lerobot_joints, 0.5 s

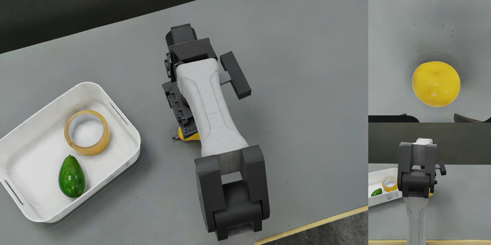R joints -25 119 100 -73 5 81, 360 -138 72, -7 -7 -100, -96 28 5, 74. Camera 83 68 1040, 26 -21 -94, -62 -78 0
{"j1.pos": -25.1, "j2.pos": 118.8, "j3.pos": 99.8, "j4.pos": -72.8, "j5.pos": 5.2, "j6.pos": 81.2, "grip.pos": 100}

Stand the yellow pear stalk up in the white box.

{"j1.pos": -28.1, "j2.pos": 113.2, "j3.pos": 90.8, "j4.pos": -67.3, "j5.pos": -4.7, "j6.pos": 83.4, "grip.pos": 100}
